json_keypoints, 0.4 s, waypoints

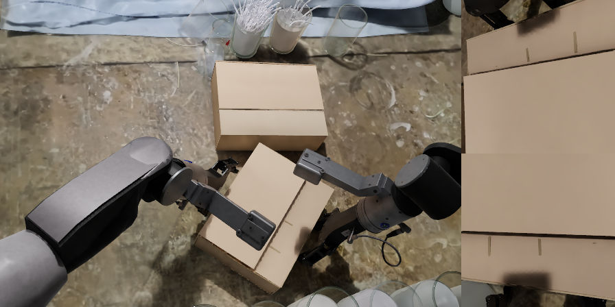R 344 -124 52, -4 34 -94, 73 -63 -26, 70. L 460 22 46, 21 -50 -84, -66 56 -50, 70. Camera 163 192 859, 40 -21 -89, -14 -97 17
{"right": {"points": [348.4, -165.1, 164.8, 311.0, -95.2, 64.0, 377.0, -152.3, 40.5]}, "left": {"points": [434.1, 81.9, 146.3, 429.9, 46.7, 23.1, 489.6, -3.4, 68.3]}}

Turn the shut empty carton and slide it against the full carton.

{"right": {"points": [332.3, -154.6, 166.6, 310.7, -78.2, 65.8, 364.4, -147.2, 42.6]}, "left": {"points": [460.5, 69.2, 146.2, 448.7, 34.9, 23.5, 496.2, -25.5, 67.9]}}
